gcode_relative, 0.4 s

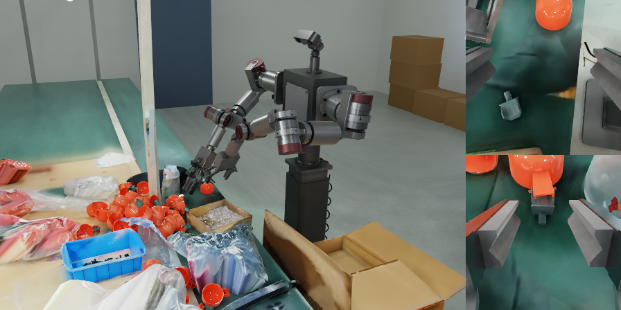R 526 -28 56, 55 11 -83, 23 -97 2, 41. L 416 34 111, 9 -61 -78, -99 -14 0, 75. Camera 940 1676 854, -32 -88 -34, -94 34 0

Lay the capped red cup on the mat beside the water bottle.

T1 G91 G1 X-3.9 Y-2.0 Z17.8 A0.0 B-0.1 C0.0 S42.2
T2 G91 G1 X0.0 Y0.0 Z0.0 A0.0 B0.0 C0.0 S76.4
